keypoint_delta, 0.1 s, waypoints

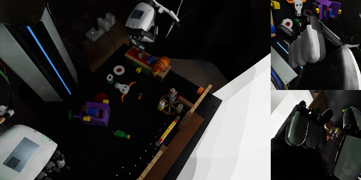R -199 449 65, 24 91 34, -82 0 58, 23, tips 38 96 69, 40 48 74, 24 75 5, 40 72 -8, 55 71 -20. L 38 534 493, -2 100 5, -61 3 -79, 23, tips 18 -97 80, 18 -47 81, 14 -73 18, 31 -74 7, 48 -74 -3. Camera 665, 0 88 48, 100 0 0

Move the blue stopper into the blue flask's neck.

R501500499502501500493500505t500499500i500501500 L506497491470496512479498520t500501500i500499500m500500500
